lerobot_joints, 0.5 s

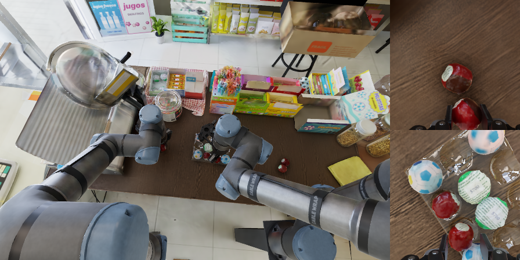R joints -37 -95 -128 -47 90 5, 359 -78 53, 0 0 -100, 74 -67 0, 42. L joints -94 -98 -129 -43 90 -52, 414 179 32, -1 0 -100, 74 -67 -1, 36. Camera 67 48 939, 43 -3 -90, -3 -100 2
{"right_j1.pos": -36.5, "right_j2.pos": -95.1, "right_j3.pos": -128.4, "right_j4.pos": -46.9, "right_j5.pos": 89.9, "right_j6.pos": 5.2, "right_grip.pos": 47, "left_j1.pos": -93.8, "left_j2.pos": -97.9, "left_j3.pos": -129.1, "left_j4.pos": -43.5, "left_j5.pos": 90.0, "left_j6.pos": -51.9, "left_grip.pos": 41}

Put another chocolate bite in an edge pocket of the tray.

{"right_j1.pos": -45.7, "right_j2.pos": -83.1, "right_j3.pos": -134.6, "right_j4.pos": -52.7, "right_j5.pos": 90.0, "right_j6.pos": 17.0, "right_grip.pos": 59, "left_j1.pos": -104.7, "left_j2.pos": -99.2, "left_j3.pos": -117.3, "left_j4.pos": -53.7, "left_j5.pos": 90.0, "left_j6.pos": -66.9, "left_grip.pos": 21}
